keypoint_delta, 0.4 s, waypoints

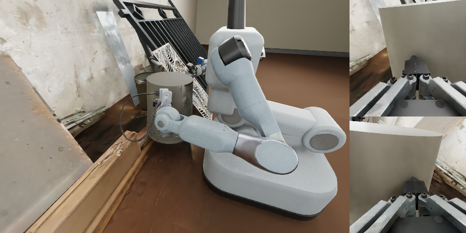R 22 395 1060, -76 17 -63, -65 -15 74, 0. L -74 390 777, -17 20 97, 98 10 15, 0. Camera 860, 0 55 84, 100 0 0

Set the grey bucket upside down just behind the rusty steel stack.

R474487484495497504496496505 L474491522504497501504497502
